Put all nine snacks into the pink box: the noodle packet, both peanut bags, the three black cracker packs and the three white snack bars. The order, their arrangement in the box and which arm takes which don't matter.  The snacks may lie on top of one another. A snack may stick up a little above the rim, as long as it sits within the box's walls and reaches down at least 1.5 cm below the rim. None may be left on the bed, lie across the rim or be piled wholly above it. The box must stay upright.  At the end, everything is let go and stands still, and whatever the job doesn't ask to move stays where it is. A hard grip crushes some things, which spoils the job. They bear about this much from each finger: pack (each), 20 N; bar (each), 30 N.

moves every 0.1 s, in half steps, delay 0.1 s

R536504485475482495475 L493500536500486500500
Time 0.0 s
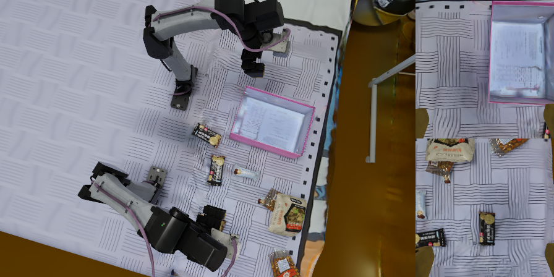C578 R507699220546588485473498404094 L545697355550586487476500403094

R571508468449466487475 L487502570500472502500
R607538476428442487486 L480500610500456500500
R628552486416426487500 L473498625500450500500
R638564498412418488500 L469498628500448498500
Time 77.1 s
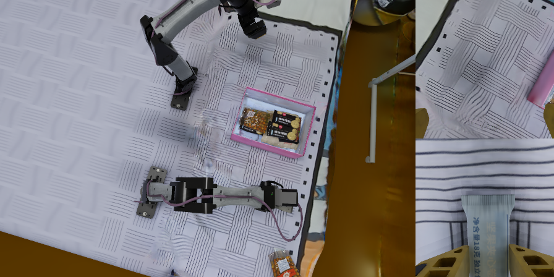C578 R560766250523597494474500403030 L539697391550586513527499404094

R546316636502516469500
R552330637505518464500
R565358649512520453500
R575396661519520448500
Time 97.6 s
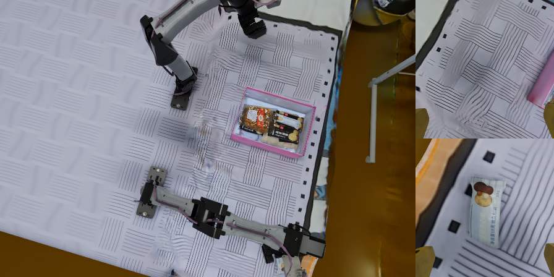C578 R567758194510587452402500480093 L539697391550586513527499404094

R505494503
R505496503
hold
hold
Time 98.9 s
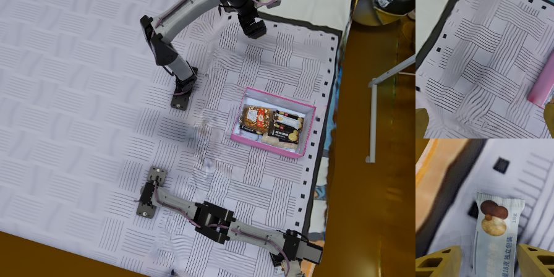C578 R571771187513586451403502478047 L539697391550586513527499404094

R492534491
R495520497
R499508496
R500506498
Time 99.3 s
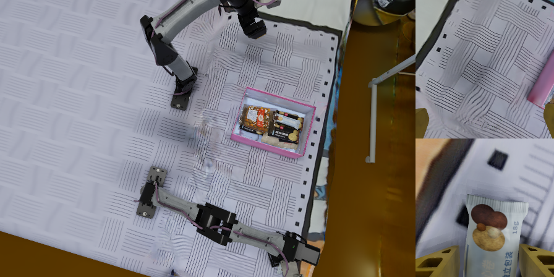C578 R570774186511587452402500478047 L539697391550586513527499404094

R500506498
R500506498
R500506498
R498506498
R496506499
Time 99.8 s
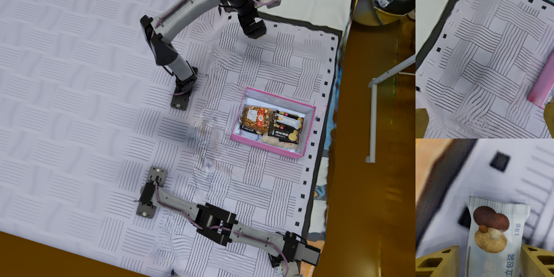C578 R571774186512587452403501478047 L539697391550586513527499404094

R496506501
R496506501
R496506501
R496506501
R496504501502500500495
R496504501502500500495
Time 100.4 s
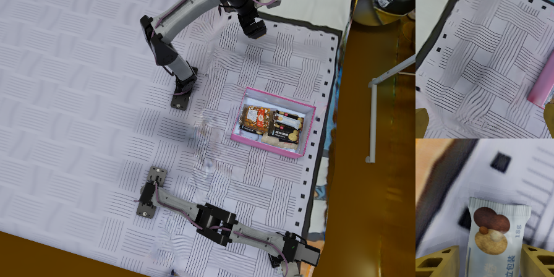C578 R571774185512587451403501477046 L539697391550586513527499404094

R496504503502500502492
R496504503502500502492
R497504505502500502492
R499504506502500502492
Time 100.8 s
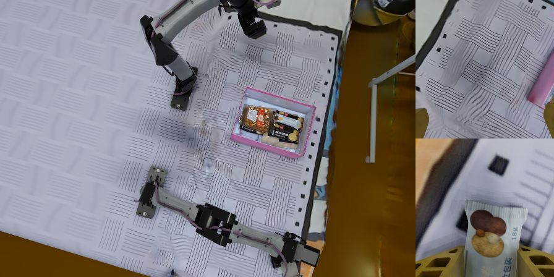C578 R570774185512586451403501477035 L539697391550586513527499404094

R499504506502500502492
R499504506502500502492
R499504506502500502492
R499504506502500502495
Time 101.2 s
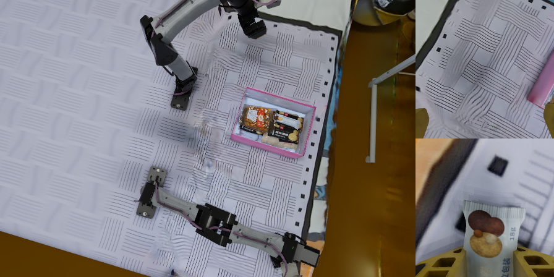C578 R570774185512586451403501477031 L539697391550586513527499404094

R499504504502500502495
R501502504502500500506
R501502504
R501502504
hold
R487472508503498507500
R477440517507498513500
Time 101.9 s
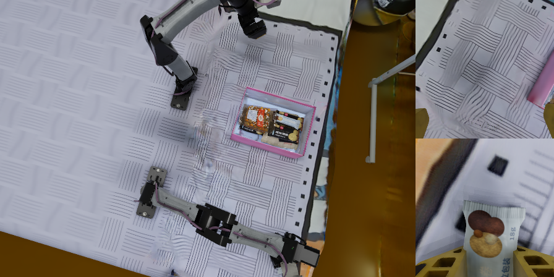C578 R570774185512587452403501477031 L539697391550586513527499404094

R488404555505486507500
R509374580499476496500
R516360619498466490500
R521338645495460485500
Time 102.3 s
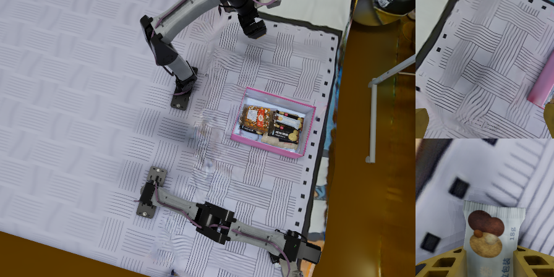C578 R567770194506591460404494472031 L539697391550586513527499404094

R520332651494458481500
R513342644494460481500
R516364639494462481500
R520378641494462479500
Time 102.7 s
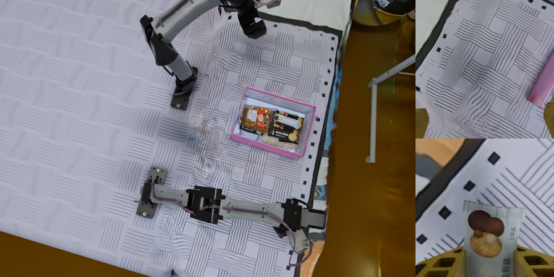C578 R571750224521592466414500449031 L539697391550586513527499404094

R528394649495458472500
R538394660498456466500
R535402662499454464500
R533410663499456464500
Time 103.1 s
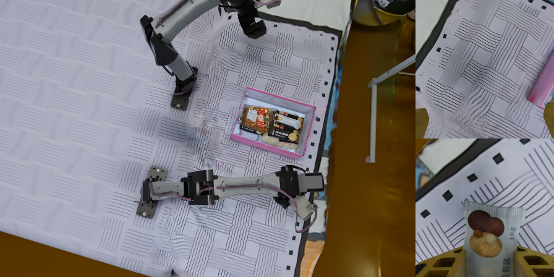C578 R573746248529592473427504432031 L539697391550586513527499404094

R524426660500456467500
R520434661501456471500
R525432666502454469500
R535430673505452464500
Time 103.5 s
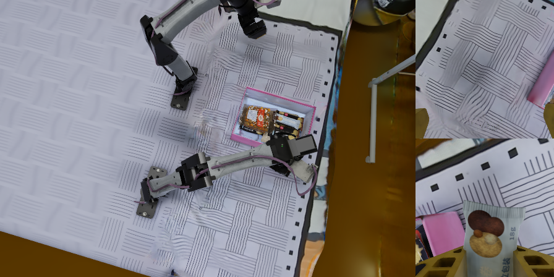C578 R573743280540591486449510415031 L539697391550586513527499404094

R546452668507454462500
R548486660507458464500
R541532608501476475500
R539556564499494482500
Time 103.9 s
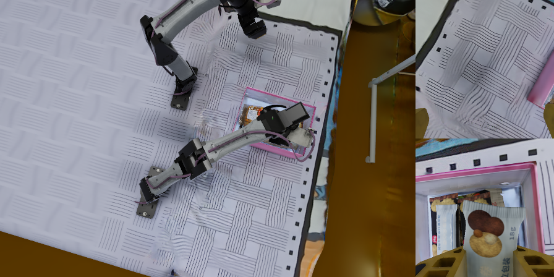C578 R575744304549587499469517407031 L539697391550586513527499404094

R526556521496502489500
R517552495493504493500
R518518488494504491500
R523490492497504486500
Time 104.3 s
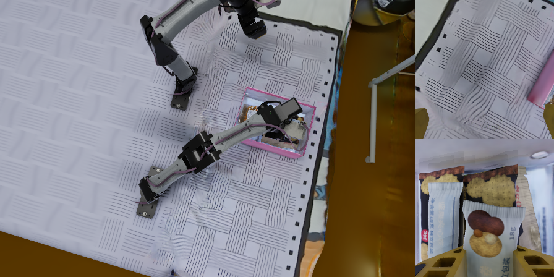C578 R573759310544590499472513405031 L539697391550586513527499404094

R525478491497504484500
R525478491497504484500
R525478491497504484500
R525478491497504484500
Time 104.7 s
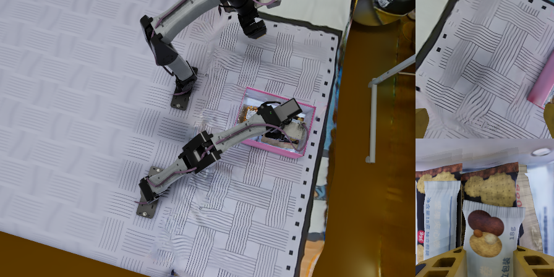C578 R574759310545589499472514405031 L539697391550586513527499404094

R521478492497504486500
R517478493498502488500
R511480494499502492500
R507480497
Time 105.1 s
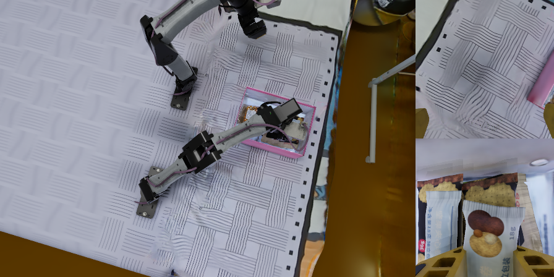C578 R576758310548587498471514405031 L539697391550586513527499404094

R504482497
R502482502
R502484502
R503484504
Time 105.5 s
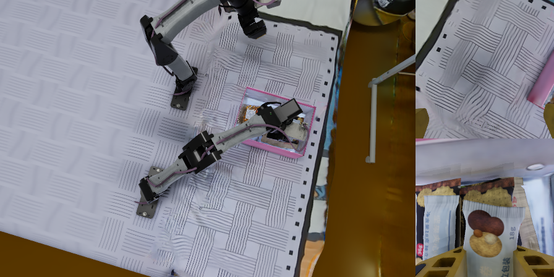C578 R576758309549587497470513405031 L539697391550586513527499404094

R503484504
R503484504
R500486502
R498490500
R498494500
R498494500
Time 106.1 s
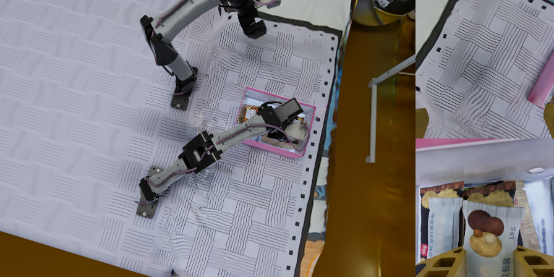C578 R577757309550587497471513405031 L539697391550586513527499404094

R498494500
R500494502
R500496502
hold
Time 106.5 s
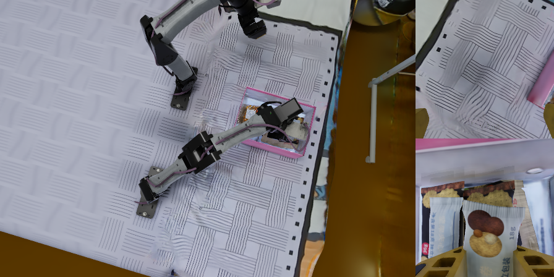C578 R577756309550586497471514405031 L539697391550586513527499404094

hold
hold
R498502500502500500514
R498502500502500500511
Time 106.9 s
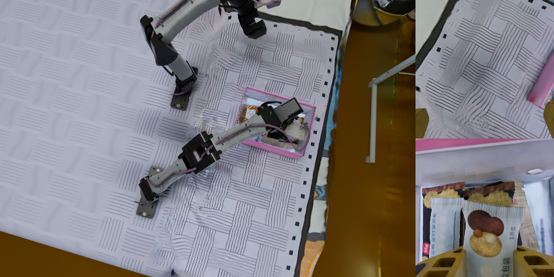C578 R577756309550586497471514405033 L539697391550586513527499404094

R500502500502500500507
R498506500
R498512500
R496514499
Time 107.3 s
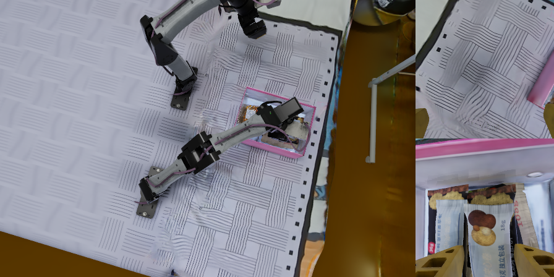C578 R577755310551586498471515405042 L539697391550586513527499404094

R477482508495496505500
R458450516494492509500
R431410513496474501500
R414374508500458490500
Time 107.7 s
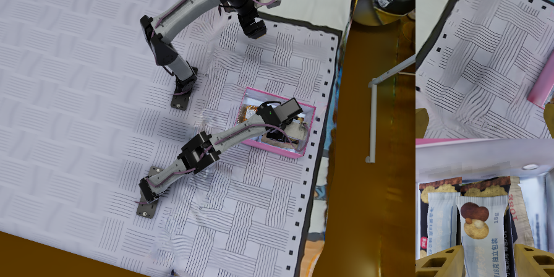C578 R573753309548588497473512405042 L539697391550586513527499404094

R379386472498446490500
R374408444496440489500
R357456419488440500500
R350488404482440512500
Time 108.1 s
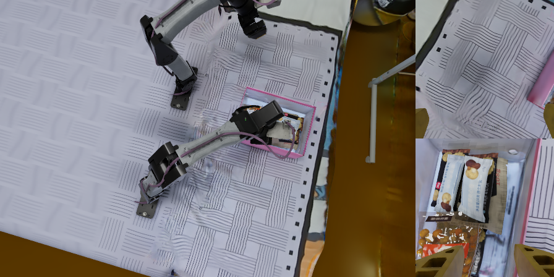C578 R549735300550586509499511401042 L539697391550586513527499404094

R353496401482444514500
R352494406484444513500
R371490421488452510500
R390490433490458510500
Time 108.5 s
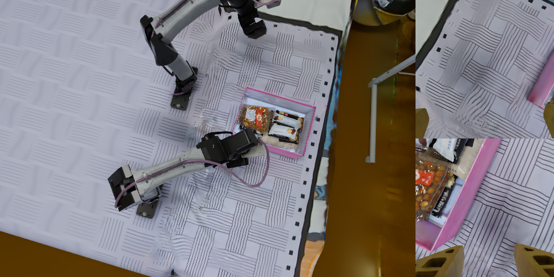C578 R526731282545588513521504402042 L539697391550586513527499404094

R428494451493474505500
R454500460494486503500
R476508478495492505500
R487512494497494507500
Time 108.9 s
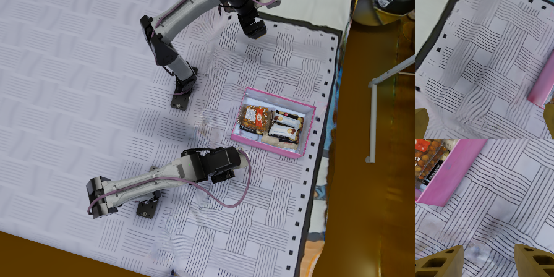C578 R518727274547587515528501404042 L539697391550586513527499404094

R493516503498494509500
R494516503498496509500
R494516503500498508500
R494516503500498508500
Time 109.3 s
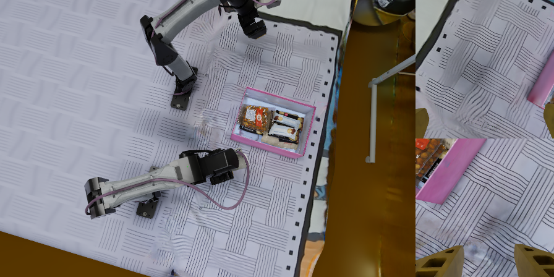C578 R517727274547587515530501405042 L539697391550586513527499404094

R496516503500498508500
R498514502499498506500
R498510502
hold
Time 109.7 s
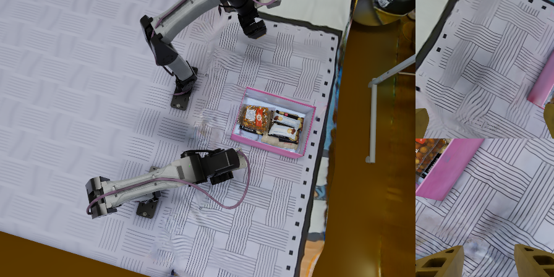C578 R517729274544589515531501405042 L539697391550586513527499404094

hold
hold
hold
hold
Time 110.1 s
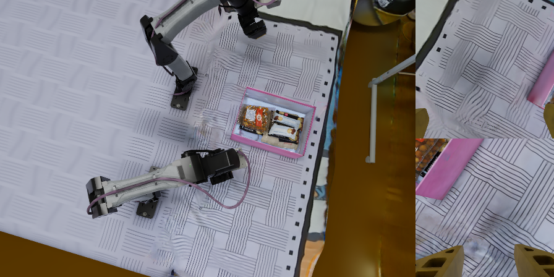C578 R517729274544589515531501405042 L539697391550586513527499404094

hold
hold
hold
hold
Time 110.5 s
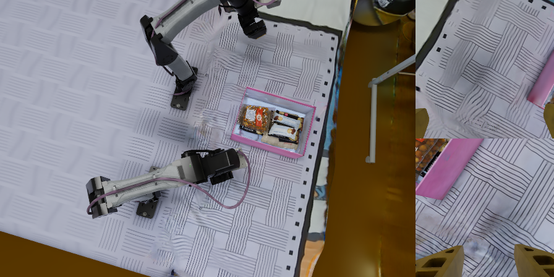C578 R517729274544589515531501405042 L539697391550586513527499404094

hold
hold
hold
hold
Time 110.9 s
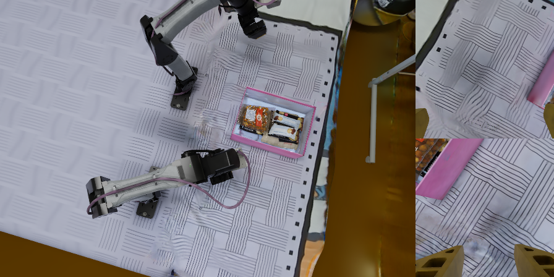C578 R517729274544589515531501405042 L539697391550586513527499404094

done
